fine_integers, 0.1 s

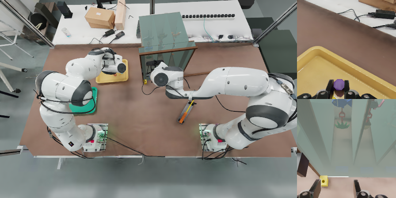R 445 -7 270, 60 7 -80, 13 -99 1, 52. L 648 391 122, 60 48 -65, 63 -78 1, 17. Camera -33 28 1051, 32 1 -95, -1 -100 -2
44525,-728,27014,-29417,-2000,-9873,5183,64756,39130,12194,-24725,-8868,-11516,1732

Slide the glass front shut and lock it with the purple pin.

43548,-6298,27985,-29583,-1839,-9388,5144,62856,37181,12468,-24996,-8400,-11794,8
